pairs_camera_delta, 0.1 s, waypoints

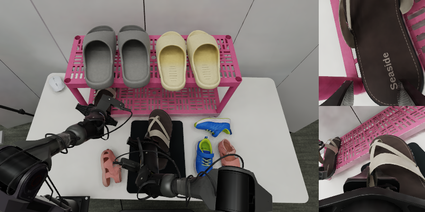R -42 117 773, -6 -48 87, 87 40 28, 6. L -254 20 834, -24 -20 95, 84 44 31, 39. Camera 866, 1 -46 -89

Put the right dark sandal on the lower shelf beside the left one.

R: rotation rx=+0.2 ry=-0.3 rz=+0.3 grip=-6 | L: position x=-7 y=+19 z=-15 rotation rx=-1.3 ry=+6.1 rz=-4.6 grip=+9
